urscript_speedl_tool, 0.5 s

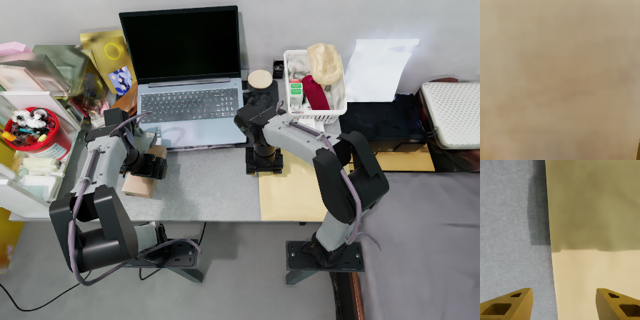R 52 791 370, 2 100 -1, 100 -2 -1, 43. L -296 772 367, 0 99 16, 99 2 -15, 80. Camera 857, -2 89 46, 100 2 0

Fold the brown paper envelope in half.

speedl(in_tool([0.000, 0.000, 0.000, 0.00, 0.00, 0.00]), a=5) # right
rq_move(138) # right
speedl(in_tool([0.002, 0.000, -0.001, -0.01, 0.00, 0.00]), a=5) # left
rq_move(66) # left
